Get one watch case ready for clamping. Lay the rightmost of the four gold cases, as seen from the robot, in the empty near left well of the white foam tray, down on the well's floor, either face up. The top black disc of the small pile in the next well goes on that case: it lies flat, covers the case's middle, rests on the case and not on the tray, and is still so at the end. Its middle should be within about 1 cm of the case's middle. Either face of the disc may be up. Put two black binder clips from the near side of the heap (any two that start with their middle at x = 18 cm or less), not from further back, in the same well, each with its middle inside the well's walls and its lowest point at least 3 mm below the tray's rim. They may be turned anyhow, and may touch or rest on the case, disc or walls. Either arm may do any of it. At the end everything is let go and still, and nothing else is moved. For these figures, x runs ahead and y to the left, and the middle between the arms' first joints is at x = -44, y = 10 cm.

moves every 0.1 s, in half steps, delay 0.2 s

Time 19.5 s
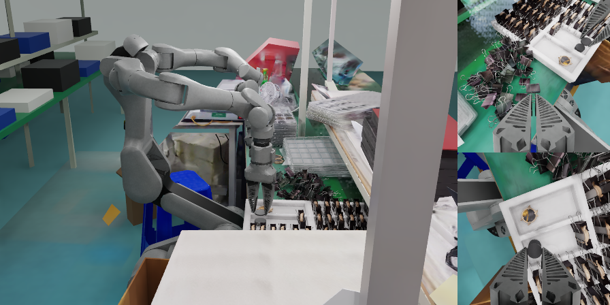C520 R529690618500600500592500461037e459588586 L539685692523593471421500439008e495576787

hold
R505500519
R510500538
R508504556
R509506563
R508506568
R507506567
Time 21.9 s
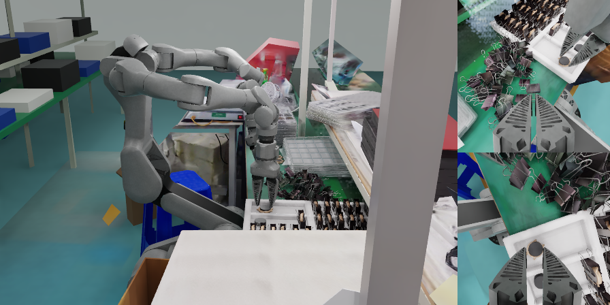C520 R534692642500600501592501461043e472591599 L540684689522593470419500441008e496575785

R492466444500504500500 L514494445500514500492
R502474457 L510494457500510500492
R502482454502502497500 L508496456500510500492
R493488442504502498500e460478462 L515494444500514500492
R494484429e452478460 L519494432500514500492e510476425
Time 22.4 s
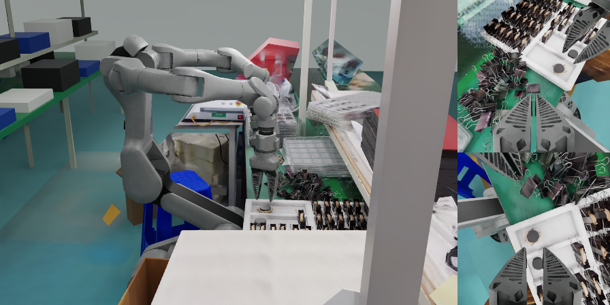C520 R532686634500600501591501460043e467585593 L543683679520593468415500448008e498574774

R499478432503504495500 L522494432500514500492e506474420
R494480431502504497500 L530492430499514497492
R491480429504504498500 L529496431501512498492
R492466435505504496500 L526500437500510500492
R493456438505504496500 L527500439500510500492
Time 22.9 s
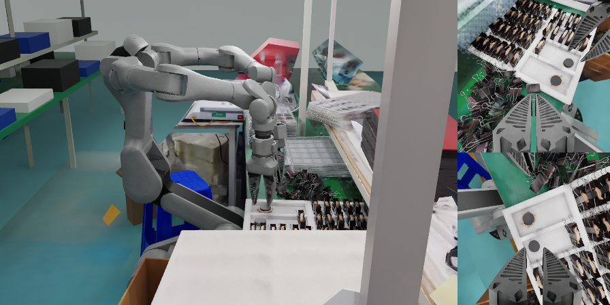C520 R529683617501600504590501457043e456582585 L550682663516593466409500458008e500570757

R498464457 L520500456499508497492
R500452469502502497500 L520498456499508497492
R498436476504504498500 L522502455500508500492
R500438481505502496500 L522500455500506500492
R503468488 L517512456498506499492
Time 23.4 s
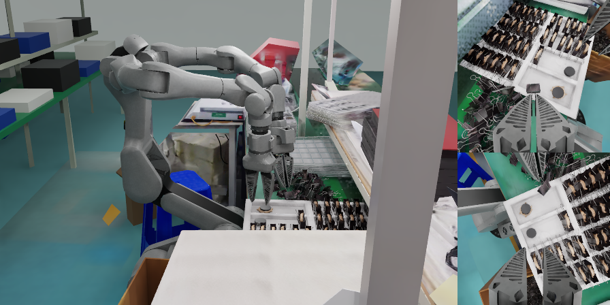C520 R527671607502600507589501455043e448579580 L556683653513593465407500464008e497570740

R501492494e496478500 L515524460499506497492
Re501476503 L508528467
R514486499 L497528477
R510490499 L496528488
L494528494
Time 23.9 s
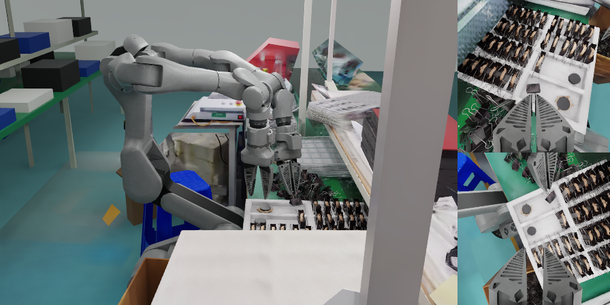C520 R527668606504600509589501455043e445575579 L560686646513593465406501467008e492573725

L496524495
Re502480504 L495520497
Re502478504 L497518498
R511488502 L497518498
L497516498
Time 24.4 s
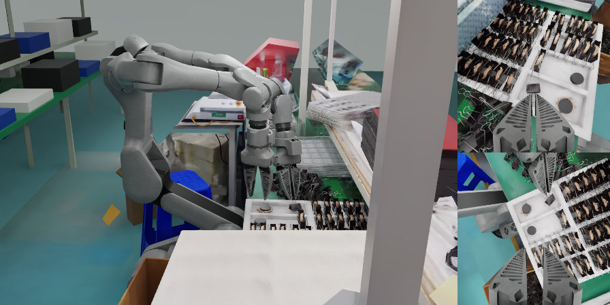C520 R528668605504600508589500455043e446573579 L560691645513593465406501467008e491576723

R496504500 L497516498
R497502501 L497514498
L497510498
Re502486504 L497508498
Re502488501 L497506498
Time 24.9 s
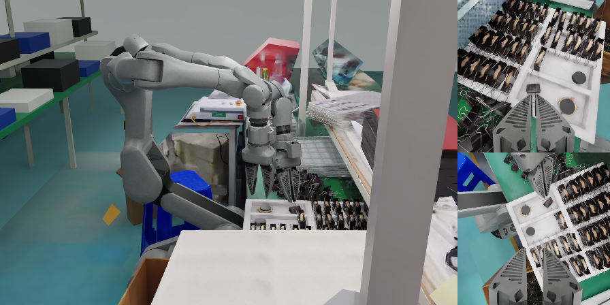C520 R528667605504600508589500455043e446572580 L560693645513593465406501467008e490577722

R505494499 L497506498
L498506499
L498506499
L498502499
R498502499
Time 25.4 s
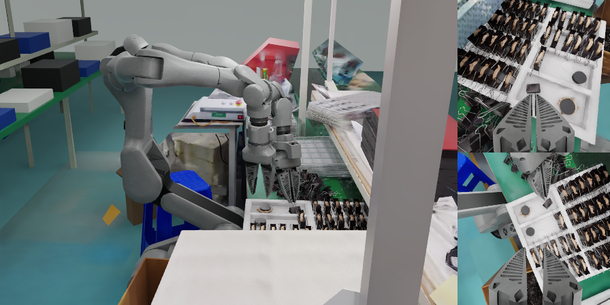C520 R528667606504600509589500455043e446571580 L560693645513593465405501467008e490578722

hold
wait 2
L500500500500500500516
L500500500500500500516
L500500500500500500514
hold
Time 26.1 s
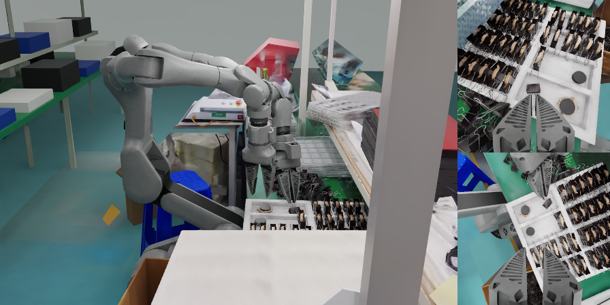C520 R528667605504600508589500455043e446571580 L560693645513593465405501468021e490578722

hold
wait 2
L496472514
L491444530
L492446556500494500506
L492466572500490500506
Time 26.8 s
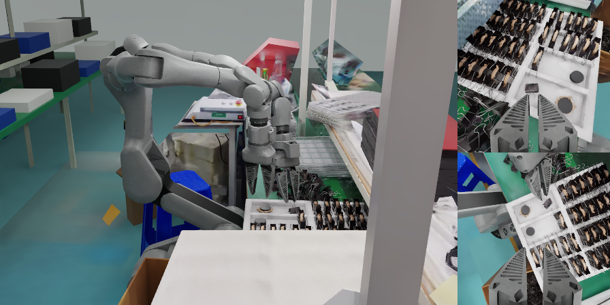C520 R528667605504600508589500455043e446571580 L558689646512593464405500468022e493575729

L488486579502490501500
L489492577502490501500
L487494576500490500500e512508596
L485496575499488502500e508512596
L482508578501488503500
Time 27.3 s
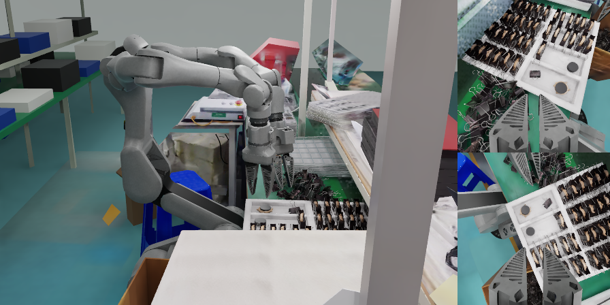C520 R528667605504600508589500455043e446571580 L555684663516592465408502461027e499570752

L483508576502490501500
L484508574499490502500
L487508572499490502500
L494506545500492500500
L495504536500494500500
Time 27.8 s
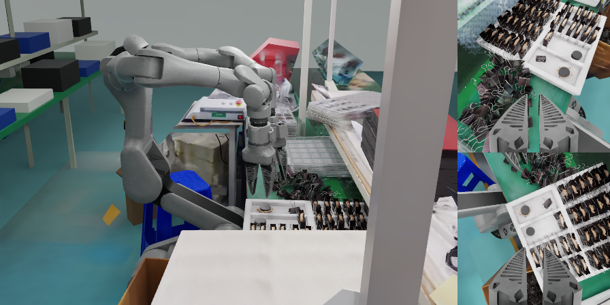C520 R528667605504600508589500455043e446571580 L551686681518593467412501453027e499573771

L491504534499494502500e491494534
L494504538499494502500e489492533
L500498528
L501496522498496499500
L499498521
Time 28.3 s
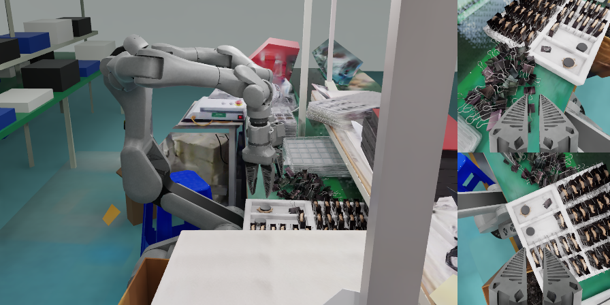C520 R528667605504600508589500455043e446571580 L549687689519593468414500449027e497573780

L499500518500496500500
L498502515
L496502511
L496504511
L497504510500498500500
